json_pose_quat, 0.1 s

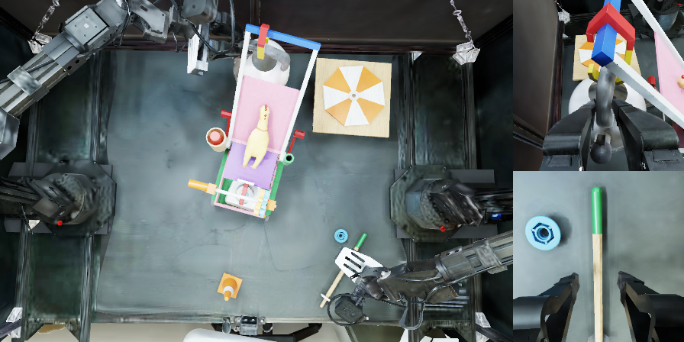R -154 -260 43, -4 2 -100, -56 -83 1, 36. L 297 18 275, -6 -90 -43, -100 8 -3, 13. Camera 11 3 855, 8 -1 -100, 1 -100 2
{"right": {"position": [-0.154, -0.260, 0.043], "rotation": [0.003, -0.956, 0.292, 0.020], "gripper": 0.036}, "left": {"position": [0.297, 0.018, 0.275], "rotation": [0.383, 0.568, -0.627, 0.372], "gripper": 0.013}}

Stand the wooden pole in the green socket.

{"right": {"rotation": [0.003, -0.956, 0.291, 0.020]}, "left": {"position": [0.298, 0.019, 0.273], "gripper": 0.000}}
